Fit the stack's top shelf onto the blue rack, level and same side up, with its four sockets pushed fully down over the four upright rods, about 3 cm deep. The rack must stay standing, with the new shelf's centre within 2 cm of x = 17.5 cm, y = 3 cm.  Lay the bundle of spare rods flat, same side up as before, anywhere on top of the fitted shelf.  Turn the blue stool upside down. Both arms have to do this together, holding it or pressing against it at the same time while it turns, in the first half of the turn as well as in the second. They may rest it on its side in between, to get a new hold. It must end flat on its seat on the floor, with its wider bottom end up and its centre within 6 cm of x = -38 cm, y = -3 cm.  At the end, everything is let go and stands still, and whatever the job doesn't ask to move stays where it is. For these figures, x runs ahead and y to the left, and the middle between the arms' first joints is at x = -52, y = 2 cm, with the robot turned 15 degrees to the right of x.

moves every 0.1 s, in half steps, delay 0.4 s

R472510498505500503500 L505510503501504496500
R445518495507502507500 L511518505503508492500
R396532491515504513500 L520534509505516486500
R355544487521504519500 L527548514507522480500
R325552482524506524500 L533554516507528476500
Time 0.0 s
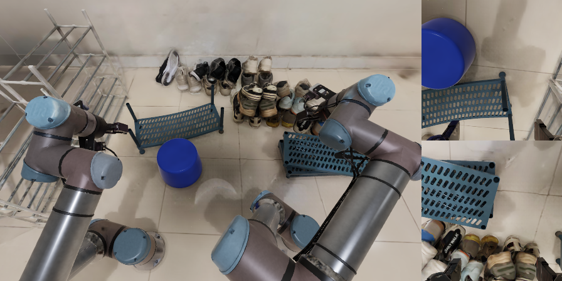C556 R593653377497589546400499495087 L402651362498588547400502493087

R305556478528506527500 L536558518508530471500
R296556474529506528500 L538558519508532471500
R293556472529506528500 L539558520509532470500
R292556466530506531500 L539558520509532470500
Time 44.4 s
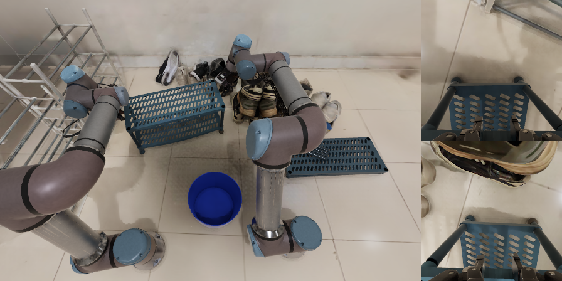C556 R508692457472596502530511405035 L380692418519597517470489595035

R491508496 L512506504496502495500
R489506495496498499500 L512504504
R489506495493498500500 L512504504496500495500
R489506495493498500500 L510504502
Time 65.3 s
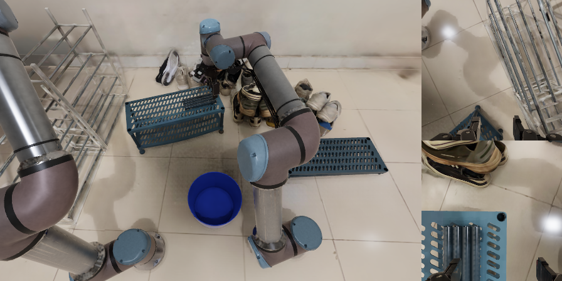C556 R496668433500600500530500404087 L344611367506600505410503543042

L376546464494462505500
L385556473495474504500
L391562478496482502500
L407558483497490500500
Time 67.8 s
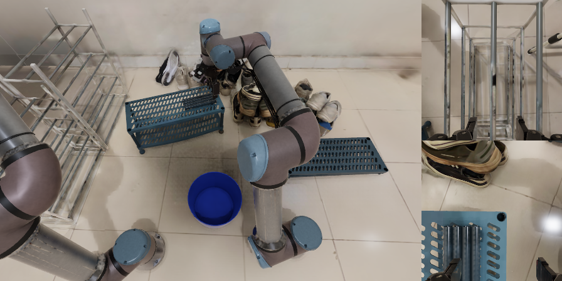C556 R496668433500600500530500404087 L302627354500600499400500508049

L507574500
L504568501
L504554501
L503544500
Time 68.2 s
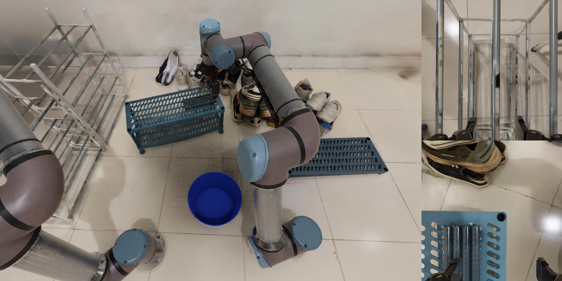C556 R496668433500600500530500404087 L303638354500600499400500508049

L503528500502500501460
L503516500502500501460
L502508501502500501460
hold
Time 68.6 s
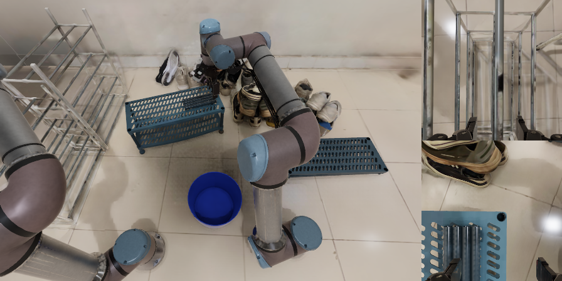C556 R496668433500600500530500404087 L304647354500600499400500508049

L502500501500500500464
L502498501500500500479
L503496500500500500491
L503496500500500500491
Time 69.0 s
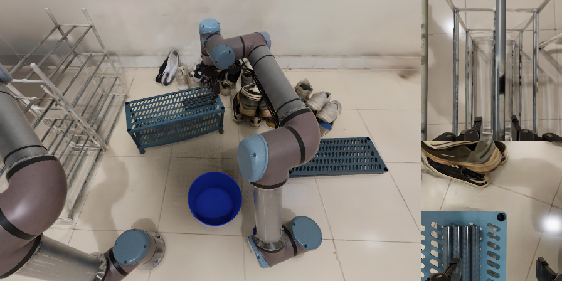C556 R496668433500600500530500404087 L304650354500600500400500508029

L502496501500500500492
L502496501500500500492
L502496501500500500492
L502496501
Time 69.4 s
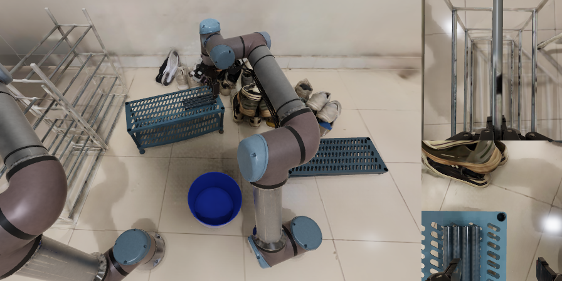C556 R496668433500600500530500404087 L304650354500600500400500508008

L502496501
L502496501
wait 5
L501498498
L501496498
L502492497
L503490495
L503488495
L505486493
L503490495
L502492497
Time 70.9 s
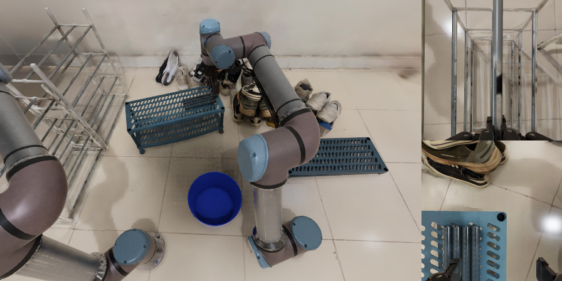C556 R496668433500600500530500404087 L304649354500600500400500508008

L501496498
hold
hold
hold
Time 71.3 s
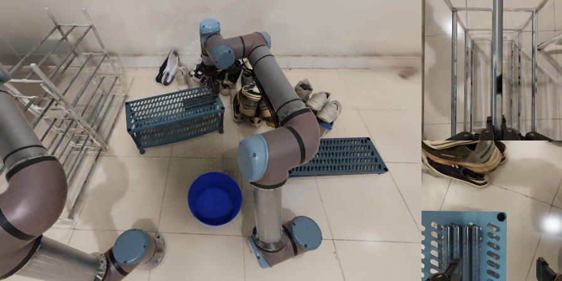C556 R496668433500600500530500404087 L304648354500600500400500508008

L503500495
L506500492
L510500485500496500492
L514504480
L516504477500494500492
L517504475500492500492
L516506474500492500492
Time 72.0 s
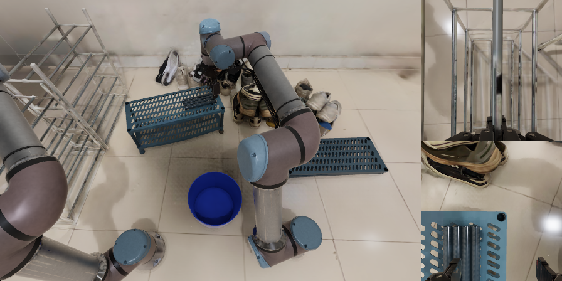C556 R496668433500600500530500404087 L305647353500600500400500508008

L514506476500494500492
L511508481
L509512487
L506514492
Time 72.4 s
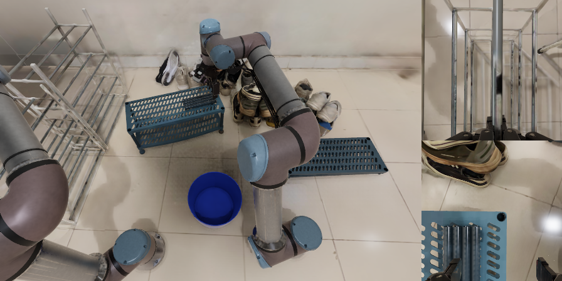C556 R496668433500600500530500404087 L307647351500600500400500506008

L502516497
L501514498
L498512499
L498510499
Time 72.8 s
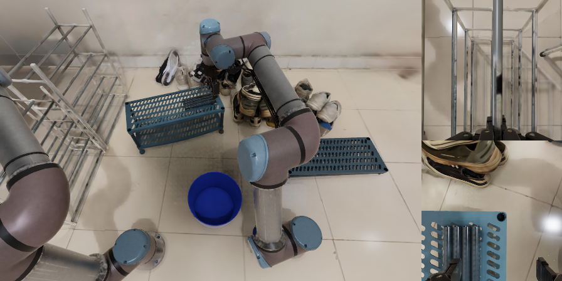C556 R496668433500600500530500404087 L308648349500600500400500504008

L498508499
L500506497
L501504498
hold
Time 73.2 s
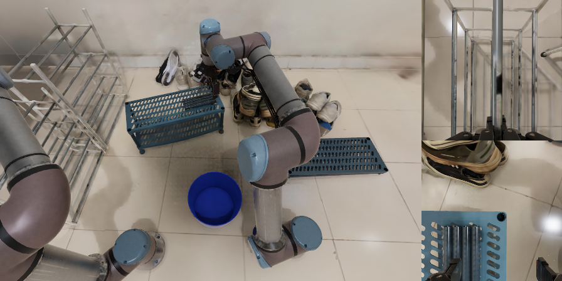C556 R496668433500600500530500404087 L309649348500600500400500504008

hold
L500504500
L500506500
L500506500
L500506500
L500506500500498500519
L500504500500498500519
L500504500500498500519
L500504500498500499519
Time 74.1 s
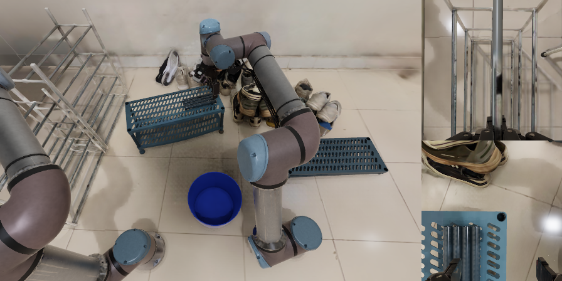C556 R496668433500600500530500404087 L309650348500600500400500504008

L500504500498500499510
L500504500
L500504500
L499504502
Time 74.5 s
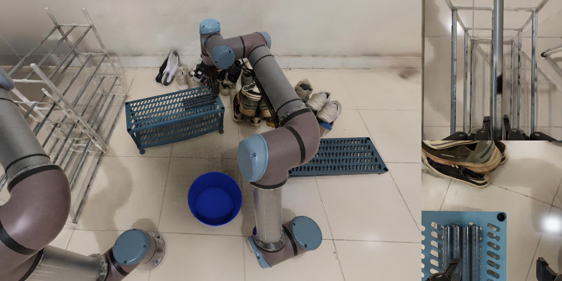C556 R496668433500600500530500404087 L309650348499600500400499503022

L499506502
L499506502
L499504502
hold
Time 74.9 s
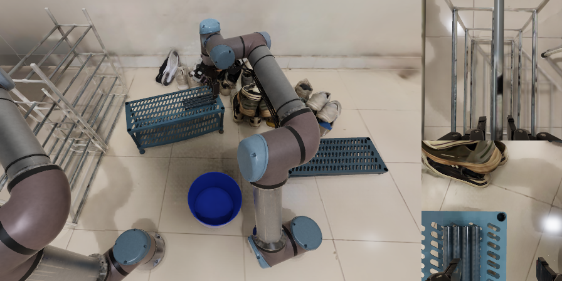C556 R496668433500600500530500404087 L309650348500600500400500503027

L500504500500500500526
L498502499500500500526
L498502499500500500526
L498502499500500500526
L500484500500500500513
L500468500
L501438498
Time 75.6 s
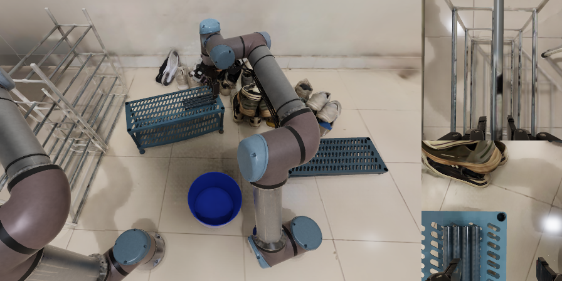C556 R496668433500600500530500404087 L309650348500600500400500503033

L503416500
L510392497
L518376495
L521384495
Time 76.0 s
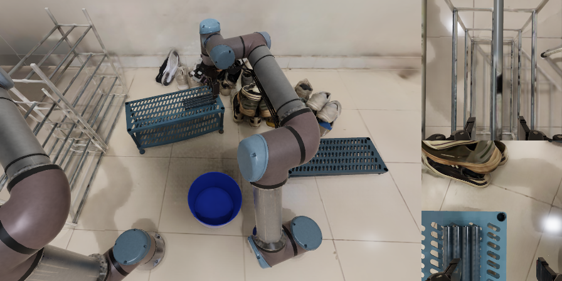C556 R496668433500600500530500404087 L309649348500600500400500503052

L523398494
L518430495
L511458498
L507478500
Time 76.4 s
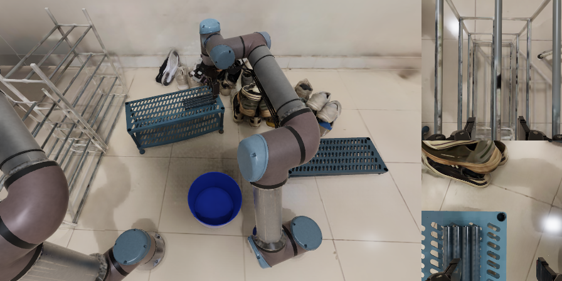C556 R496668433500600500530500404087 L309636348500600500400500503052

L503490500
L502496501
hold
hold
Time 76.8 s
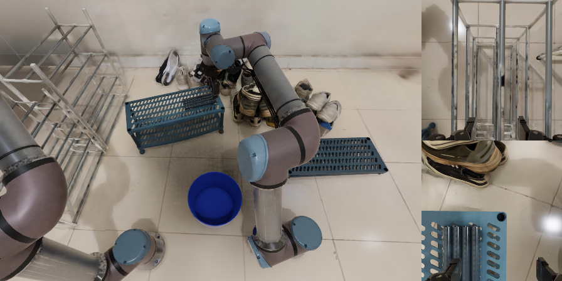C556 R496668433500600500530500404087 L312627347500600500400500503052

hold
hold
hold
hold
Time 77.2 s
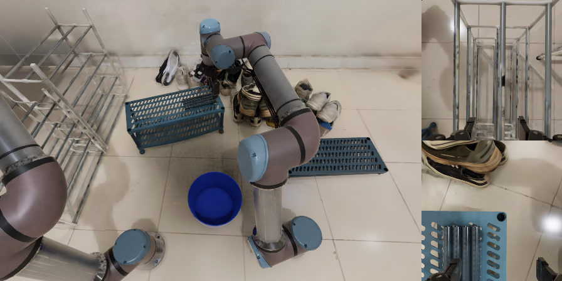C556 R496668433500600500530500404087 L312626347500600500400500503052

hold
hold
hold
hold
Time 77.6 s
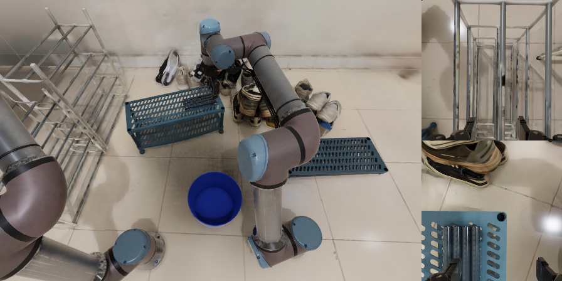C556 R496668433500600500530500404087 L312626347500600500400500503052

hold
hold
hold
hold
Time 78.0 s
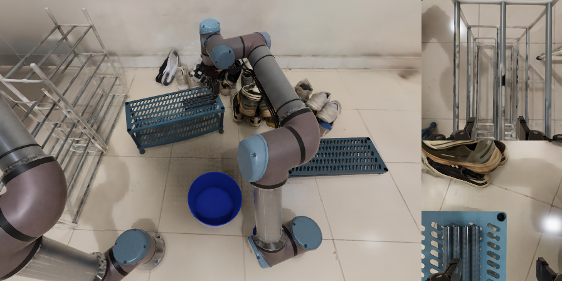C556 R496668433500600500530500404087 L312626347500600500400500503052

hold
hold
hold
hold
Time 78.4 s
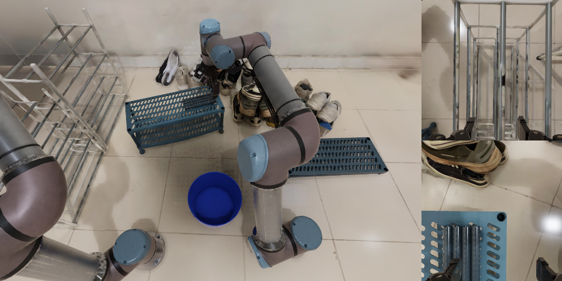C556 R496668433500600500530500404087 L312626347500600500400500503052

done
